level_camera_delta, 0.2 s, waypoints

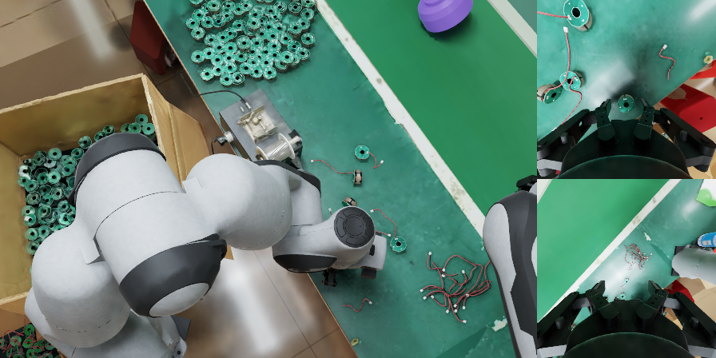R 417 883 206, -1 100 1, -25 1 -97, 85. L 139 1165 200, -1 100 0, -20 0 -98, 56. Camera 1192, 0 95 32, 100 0 0

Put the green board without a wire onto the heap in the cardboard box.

L500501500500500499486
